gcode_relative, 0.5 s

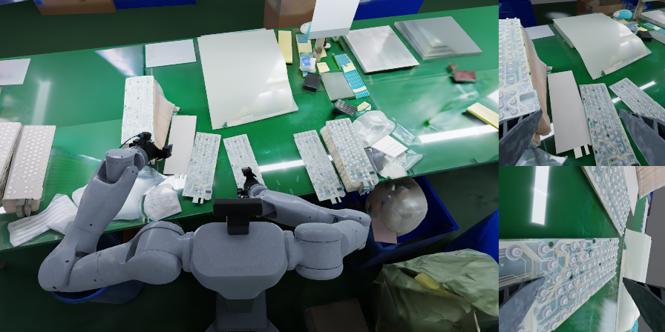R 435 -25 47, 78 28 -56, 52 19 83, 82. L 450 293 283, 76 -23 -60, -27 -96 3, 83. Camera -198 -6 1216, 51 -3 -86, -2 -100 2

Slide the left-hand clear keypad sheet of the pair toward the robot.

T1 G91 G1 X-45.0 Y-45.8 Z-0.8 A0.0 B0.0 C0.0 S82.3
